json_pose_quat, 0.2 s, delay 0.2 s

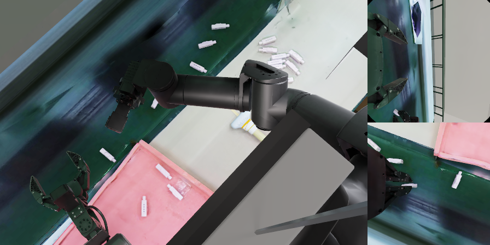R 584 -54 12, 19 8 -98, 91 36 20, 13. L 587 218 105, 95 -16 -27, -17 -99 1, 108. Camera 160 135 1331, 18 -19 -96, -73 -69 0
{"right": {"position": [0.584, -0.054, 0.012], "rotation": [0.058, 0.561, 0.821, 0.085], "gripper": 0.013}, "left": {"position": [0.587, 0.218, 0.105], "rotation": [0.056, 0.793, -0.063, 0.603], "gripper": 0.108}}

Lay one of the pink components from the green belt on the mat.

{"right": {"position": [0.582, -0.054, 0.017], "rotation": [0.058, 0.561, 0.822, 0.081], "gripper": 0.000}}
